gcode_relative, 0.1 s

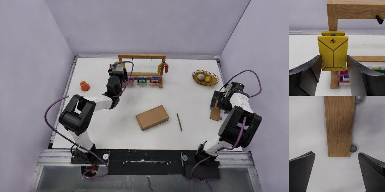R 283 -451 67, 32 -11 -94, -33 -94 0, 81. L 480 161 186, 100 0 -2, 0 -100 0, 50. Camera -149 10 974, 50 0 -87, 1 -100 1

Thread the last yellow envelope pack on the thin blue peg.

T1 G91 G1 X0.0 Y0.0 Z0.0 A0.0 B0.0 C0.0 S81.1
T2 G91 G1 X0.3 Y0.2 Z0.0 A0.0 B0.0 C0.0 S36.7
